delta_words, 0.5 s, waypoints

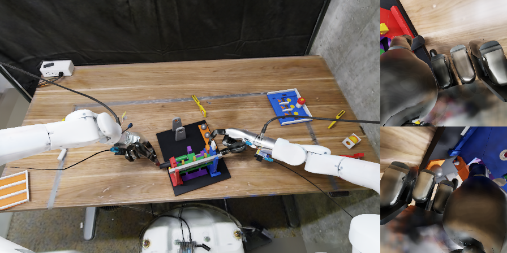R 88 810 442, -81 51 -29, 31 -5 -95, 34, tips -19 -143 239, -18 -186 240, 3 -143 142, 23 -147 143, 40 -148 124. L -128 822 387, 52 67 -53, -30 73 62, 40, tips -46 142 233, -45 191 233, -19 151 138, 1 153 133, 18 163 120. Camera 875, 0 83 55, 100 0 0

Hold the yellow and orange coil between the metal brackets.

R right 62 up 17 away 14 tipaway 3 ccw 1 tipright 6 open 19t498504501i498494501m500500500 L left 11 up 16 away 16 tipaway 1 open 2t500500500i500499500m500500500
